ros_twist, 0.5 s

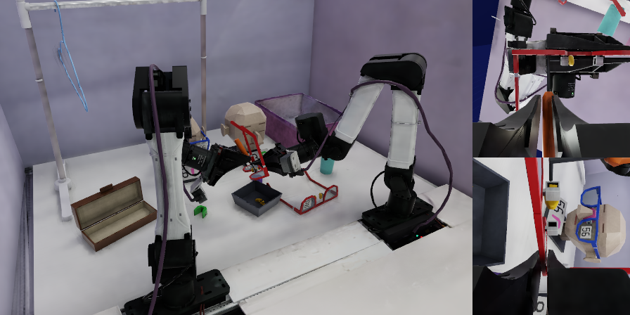R 283 -28 94, 24 93 -28, 37 18 91, 4. L 232 41 155, -38 -83 -41, 91 -25 -34, 13. Camera -466 417 610, 78 -39 -49, -45 -89 1

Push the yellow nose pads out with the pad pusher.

right_twist: {linear: {x: 0.002, y: -0.001, z: 0.001}, angular: {x: 0.00, y: 0.00, z: 0.00}}
right_gripper: {position: 0.000}
left_twist: {linear: {x: 0.008, y: -0.002, z: -0.002}, angular: {x: 0.00, y: 0.00, z: 0.00}}
left_gripper: {position: 0.000}
